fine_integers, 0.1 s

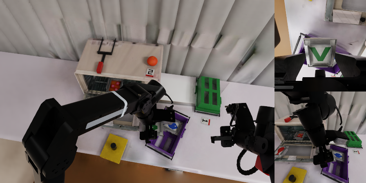R 292 -266 215, 49 9 -87, -19 98 0, 30. L 316 -19 120, 3 -27 -96, 99 10 0, 66. Camera 47 -2 793, 53 8 -84, 14 -99 0
29248,-26631,21501,-2552,26060,624,2973,31648,-1946,12044,19611,21706,-2666,6597

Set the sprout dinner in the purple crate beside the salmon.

29250,-26625,21500,-2565,26044,628,3000,30687,-4579,12343,21938,19686,-3076,6318
